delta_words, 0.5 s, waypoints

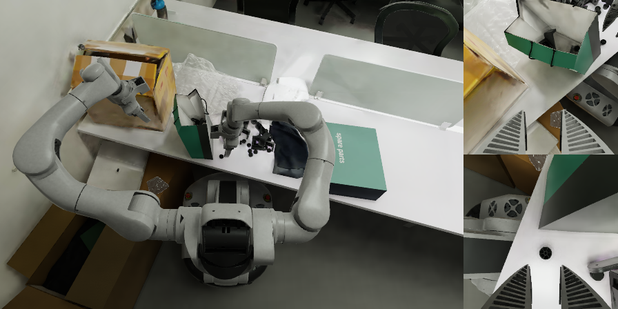R -9 1233 681, -13 99 0, -7 -1 100, 40. L -349 976 709, 13 96 23, 57 12 -81, 47. Camera 1294, 1 88 47, 100 -2 0

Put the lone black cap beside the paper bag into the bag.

R left 20 down 43 near 2 tipaway 0 open 1 L right 0 tipaway 0 open 1
